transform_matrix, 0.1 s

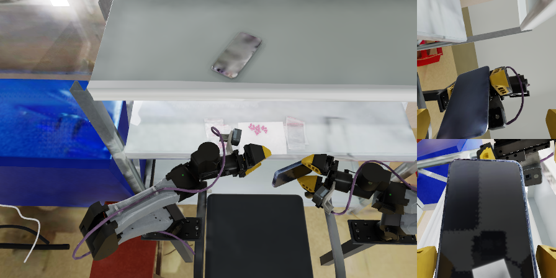R 123 -58 147, 34 93 -10, 21 3 98, 78. L 139 71 200, 27 -96 -11, -16 -15 98, 92. Camera -257 191 993, 50 4 -86, 2 -100 -3
right matrix: -0.917 0.206 0.342 0.123 0.356 0.033 0.934 -0.058 0.182 0.978 -0.103 0.147; gripper: 0.078
left matrix: 0.949 -0.155 0.273 0.139 0.250 -0.152 -0.956 0.071 0.190 0.976 -0.106 0.200; gripper: 0.092

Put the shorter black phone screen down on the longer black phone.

right matrix: -0.960 0.082 0.268 0.107 0.267 -0.023 0.964 -0.046 0.085 0.996 0.000 0.182; gripper: 0.037
left matrix: 0.970 -0.102 0.221 0.128 0.220 -0.027 -0.975 0.062 0.105 0.994 -0.004 0.211; gripper: 0.093
